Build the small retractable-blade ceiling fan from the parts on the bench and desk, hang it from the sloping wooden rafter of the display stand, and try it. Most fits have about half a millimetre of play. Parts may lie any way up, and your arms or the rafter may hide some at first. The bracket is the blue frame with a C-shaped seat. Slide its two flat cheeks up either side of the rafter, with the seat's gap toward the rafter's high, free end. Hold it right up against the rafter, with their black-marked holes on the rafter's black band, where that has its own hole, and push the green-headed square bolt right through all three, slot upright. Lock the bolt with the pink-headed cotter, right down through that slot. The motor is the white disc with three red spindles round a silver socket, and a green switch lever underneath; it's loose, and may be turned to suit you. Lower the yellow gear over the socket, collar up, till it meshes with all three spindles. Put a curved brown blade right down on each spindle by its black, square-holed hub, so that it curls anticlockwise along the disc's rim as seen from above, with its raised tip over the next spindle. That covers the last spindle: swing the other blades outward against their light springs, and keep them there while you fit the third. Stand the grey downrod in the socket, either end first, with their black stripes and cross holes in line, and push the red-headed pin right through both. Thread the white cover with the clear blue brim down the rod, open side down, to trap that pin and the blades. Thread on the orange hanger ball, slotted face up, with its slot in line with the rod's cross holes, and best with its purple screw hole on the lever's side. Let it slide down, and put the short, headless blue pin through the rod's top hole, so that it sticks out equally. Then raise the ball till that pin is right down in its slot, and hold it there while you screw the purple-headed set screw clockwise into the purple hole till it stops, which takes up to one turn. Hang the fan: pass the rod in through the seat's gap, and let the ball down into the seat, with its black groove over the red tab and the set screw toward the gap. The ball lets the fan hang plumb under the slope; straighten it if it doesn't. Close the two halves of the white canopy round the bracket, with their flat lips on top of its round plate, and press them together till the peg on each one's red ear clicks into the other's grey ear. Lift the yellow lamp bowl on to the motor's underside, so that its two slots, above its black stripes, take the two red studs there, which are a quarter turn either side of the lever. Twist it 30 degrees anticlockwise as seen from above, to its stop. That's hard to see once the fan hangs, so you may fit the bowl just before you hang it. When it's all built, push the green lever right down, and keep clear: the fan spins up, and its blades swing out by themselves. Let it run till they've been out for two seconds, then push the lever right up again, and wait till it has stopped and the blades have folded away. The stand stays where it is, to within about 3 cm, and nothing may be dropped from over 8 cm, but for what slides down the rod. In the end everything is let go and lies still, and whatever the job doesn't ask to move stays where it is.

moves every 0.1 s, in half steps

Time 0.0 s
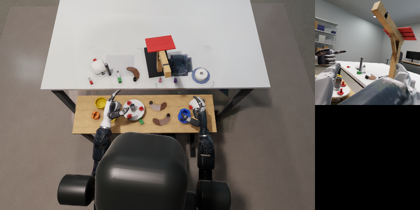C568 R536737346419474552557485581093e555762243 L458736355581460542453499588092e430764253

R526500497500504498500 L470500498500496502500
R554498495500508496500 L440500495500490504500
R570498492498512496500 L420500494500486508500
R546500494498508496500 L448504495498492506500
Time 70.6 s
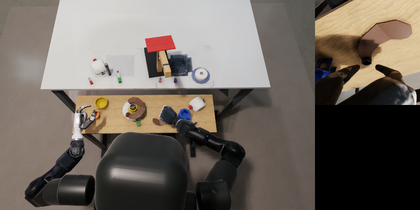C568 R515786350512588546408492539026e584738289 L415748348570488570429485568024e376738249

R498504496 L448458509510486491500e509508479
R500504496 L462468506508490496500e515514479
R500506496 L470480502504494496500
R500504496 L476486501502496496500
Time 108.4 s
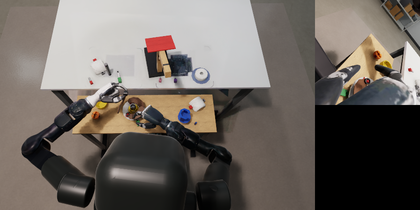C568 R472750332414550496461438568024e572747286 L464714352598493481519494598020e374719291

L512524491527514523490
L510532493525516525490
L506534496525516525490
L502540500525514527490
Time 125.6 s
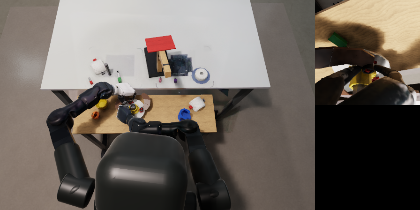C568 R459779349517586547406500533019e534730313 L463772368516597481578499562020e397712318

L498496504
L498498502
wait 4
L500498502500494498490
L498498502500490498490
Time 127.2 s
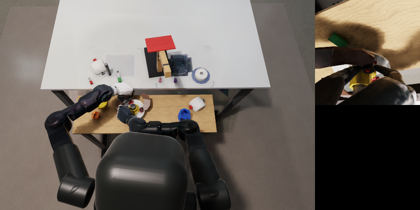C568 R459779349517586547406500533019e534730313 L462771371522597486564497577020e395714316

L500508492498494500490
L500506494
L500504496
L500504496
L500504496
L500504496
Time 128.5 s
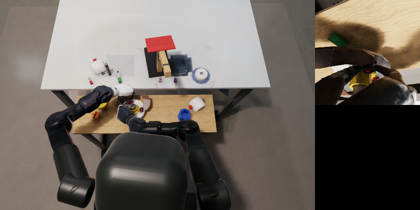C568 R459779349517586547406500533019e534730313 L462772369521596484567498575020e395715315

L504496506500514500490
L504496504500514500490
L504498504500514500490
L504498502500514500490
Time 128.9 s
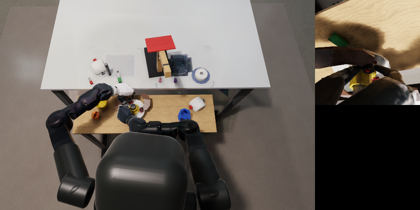C568 R459779349517586547406500533019e534730313 L462772369519596481574499568020e396714317

L504498502502514500490
L504496504502514500490
L504496504500514500490
L504496504500514500490
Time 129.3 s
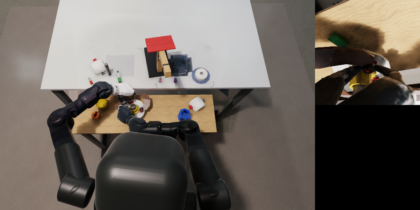C568 R459779349517586547406500533019e534730313 L462773368517596479580499560020e398712318

L504496504502514500490
L504496504502514500490e511478515
L504498504502514500490e513476517
L502494506502514500490
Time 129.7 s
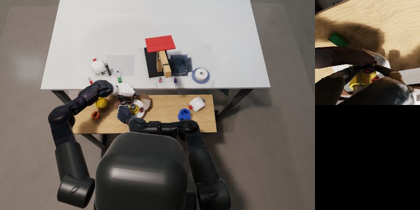C568 R459779349517586547406500533019e534730313 L463774367516596477585499553020e400709321

L504492508502514500490
L495490512504510506490
L493482518504506506490
L499484516
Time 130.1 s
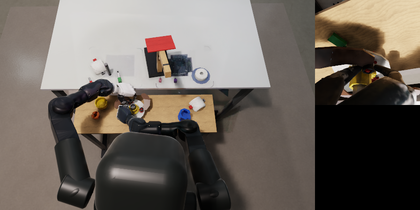C568 R459779349517586547406500533019e534730313 L463773367514596477587500549020e403698326

L502492508
L502496506e498508498
L502496506e494512494
Le492516494
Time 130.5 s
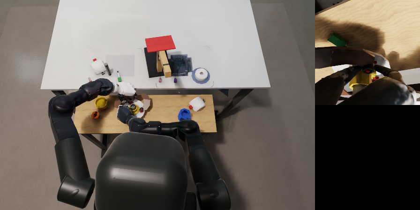C568 R459779349517586547406500533019e534730313 L463772368513596477587499549020e404697327

Le492516492
Le492516492
Le492518492
Le492518492
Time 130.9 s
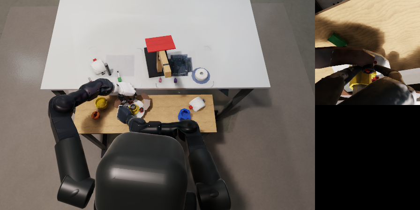C568 R459779349517586547406500533019e534730313 L463772368514596477587499549020e404696327

L494502502502498500490
L488504505
L488506503502496500490
L494506498
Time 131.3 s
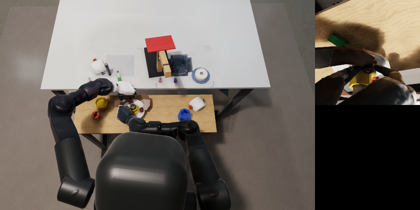C568 R459779349517586547406500533019e534730313 L462772370515597479586498551020e404696327

L498506496500500500490
L502508494
L500510496
L500512494
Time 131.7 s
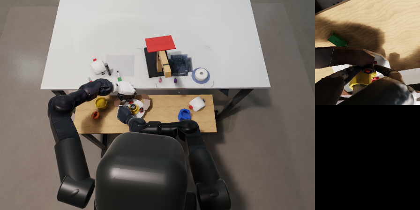C568 R459779349517586547406500533019e534730313 L462773370515597479586497551020e404696327

L498512494
L498512494
L498512494
L500510494
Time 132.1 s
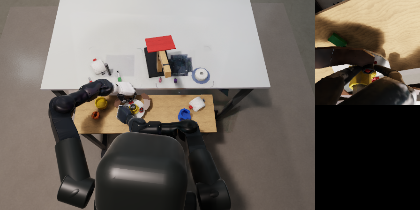C568 R459779349517586547406500533019e534730313 L462774370515597479586497551020e404697326

L500508494
L500506494
L498506496
L496506496
L498504496
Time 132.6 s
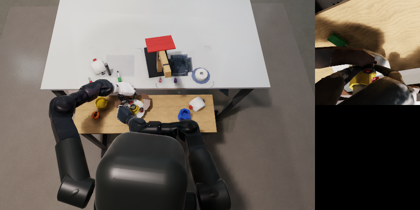C568 R459779349517586547406500533019e534730313 L462774369515597479586497550020e404698326

L498504496
L498504496
L498504498
hold
hold
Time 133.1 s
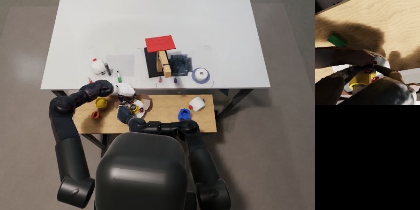C568 R459779349517586547406500533019e534730313 L462775369515597479586498550020e404698326

hold
L502496502
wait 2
L502500502
L502504502
L502508502
L502512500
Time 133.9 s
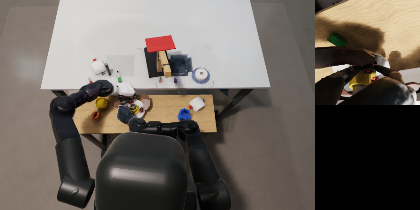C568 R459779349517586548406500533019e534730313 L462776369514597479586498550020e404698327

L502514498
L502516496e512498505
L500516496e512496505
L498510496
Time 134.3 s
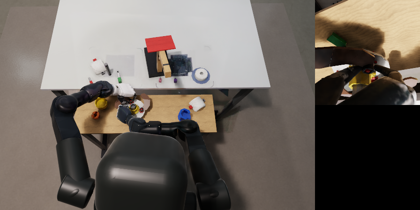C568 R459779349517586548406500533019e534730313 L462777369515597479586497550020e406698327

L500508496
L500508496
L500508496
L500506496
L500506496
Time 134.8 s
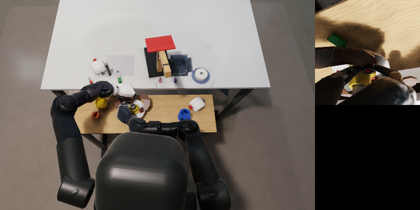C568 R459779349517586548406500533019e534730313 L462778369515597479587497550020e406698327

L500506496
L500506496
L498504498
L498504500
L498504498
L500504498
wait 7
R500500500500500500516 L500502498500500500516
R500500500500500500516 L500502498500500500516
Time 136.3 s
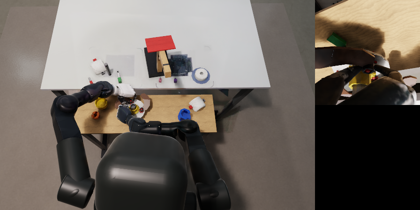C568 R459779349517586547406500533021e534730313 L462778369515597479586498550021e406698327

R500500500500500500512 L498502500500500500513
hold
L500492504
L500492504
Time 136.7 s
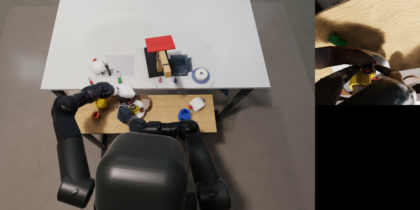C568 R459779349517587547406500533023e534730313 L462779368514597479586498550024e407699327

L500494504
L500496504
hold
hold
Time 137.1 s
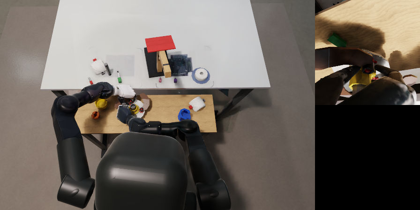C568 R459779349517587547406500533024e534730313 L462779368515597479586498550024e406698327

hold
L498478502
L498458504
L491434511500496498500
Re503528478 L487422513502490494500
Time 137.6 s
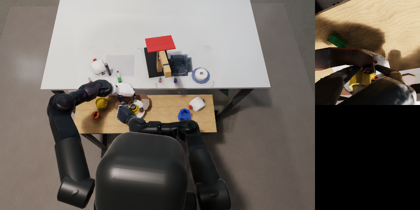C568 R459779350517586548406500533024e534730313 L462772368516596478586497551025e403693327

Re503534474 L487440515504492494500
R501510490 L476444509503488490500
R502506494 L468438504501484484500
L462434504501482482500
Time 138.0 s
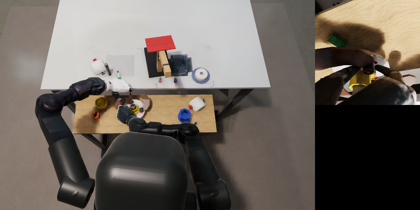C568 R459780349517587547406500533024e535733310 L458760368526594480581490557025e395687324

R502498504e499524480 L452434509503478480500
R500498504e499524478 L448436505503478476500e427494450
R500504496 L456458502501482482500e444504459
R500482498 L450468495497480480500
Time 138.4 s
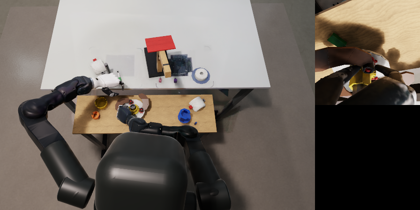C568 R459779349517587547406500534024e534735308 L451748370542590487571476566025e384684316

R500456504 L447470487497478474500
R498432498498498502500 L445464489499474472500
R500416496498498504500e507484514 L441470489499474474500
R500436500e504492508 L457484490497482482500e462516456
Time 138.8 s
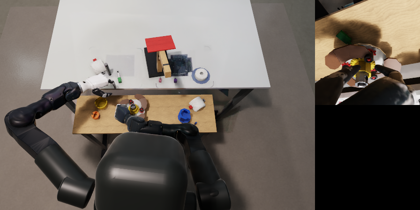C568 R458769346515589544405500532024e535733310 L442740369559580494556465575025e375685307

R505448488496498506506 L464492492497486486500e468520462
R510446469490498507506 L467494488497484482500
R510432465490498509505 L465494486497482480500
R512440459491500511507 L463494486497482480500
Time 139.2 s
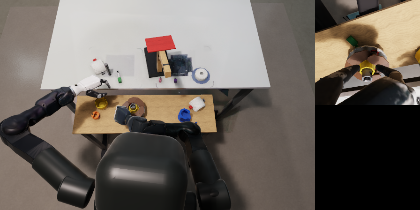C568 R459760337511593535405500531028e536732311 L437737368569572500543458580025e369687301

R516450453489500513506 L465494488497482480500
R517456447487500513500 L467494486497482480500
R521468445485502515506 L467496486497484480500e476526457
R521474443485502517506 L467498486497484480500e478530455
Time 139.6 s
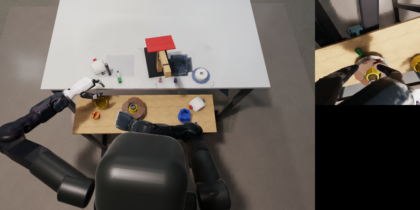C568 R462753325504597525405496530031e539733310 L431733367578562509528452584025e365689294

R523480443483502517505e529514488 L467506484495482480500
R525484443483500519507 L467512482495480480500
R529488444485500521507 L469506484497480478500
R528494452485502519505 L473504485497484480500
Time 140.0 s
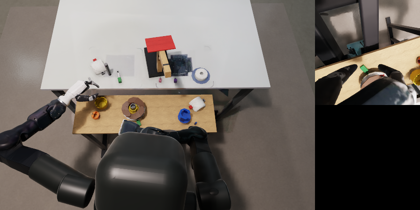C568 R466750311492599511405489528036e545738306 L426732365585550519510450586025e362693288

R527498450485506519506 L473510481495484480500
R527498446483508523506 L473514479495482478500
R524500453485506521505e524560425 L477516481495484480500
R526500453483510521507e521564411 L475516481495482478500
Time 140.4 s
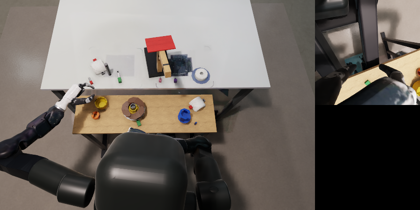C568 R470750299479598499407480532039e550746296 L421731363588538529494449586025e361699281

R527500442479512523506 L475514481497480476500
R524502455485512517500 L481518481495484480500
R520504469481514515507e512542417 L481522481495484478500
R519502473473514515507e507540413 L477516481497478472500
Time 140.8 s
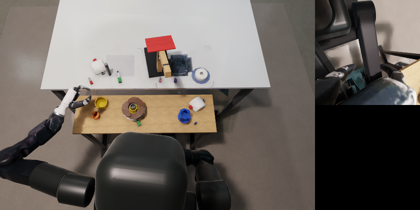C568 R473750289468594486411476539044e553754283 L416731361588525540476451584025e360705274

R521504477467516514508 L475522477494474466500
R523504489467518512506 L477530473494476468500e509562447
R534500504469520512507 L479528473496476468500e515566445
R545496514471520512506 L477530473494476466500
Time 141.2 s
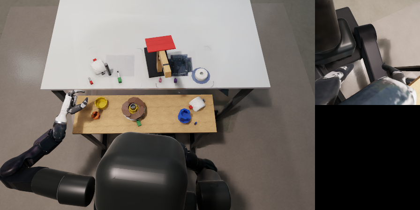C568 R477749284458584465416480551049e558757272 L411732358584506554453458578025e362715266

R557496523475524511508 L479532473492476466500
R566498527479526513507e561502435 L477528475494474468500
R571508518493530518508e572500388 L477522475496476468500e533566442
R577516510505532524506 L477522473498476466500e539572436
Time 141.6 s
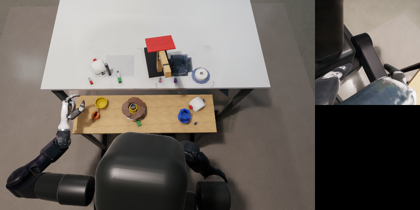C568 R487746286441572463428474564056e569757259 L406733355574489567433470568025e365724258

R584520502501532520507 L466520470496474464500
R592524503495534514506 L460516468494474464500
R591518515492534506508e546470389 L475506479497484480500e526534455
R587514525488534499507e532474420 L491504488498496494500e526534465
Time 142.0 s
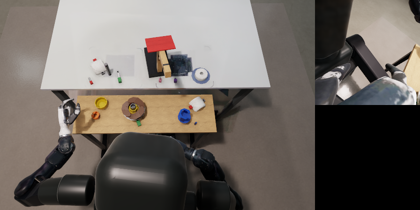C568 R501747288427562473445469578062e580753237 L400734351561478576421483559025e370731250

R566506527492528498505 L500510494
R562504533492530496506 L502512496
R568502542490534495506 L504508498e523526483
R556502533496526494505 L502506498e527530479
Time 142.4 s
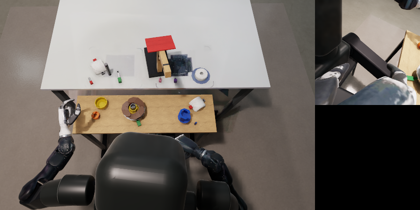C568 R512747294422560481461477589066e584750231 L400735351562479576421484559025e373735247

R556502533500522496505 L498506496
R564504541496524500505e499496478 L502506498
R573508546494528500500e495498480 Le525524487
R569514546494526500500 Le531530484
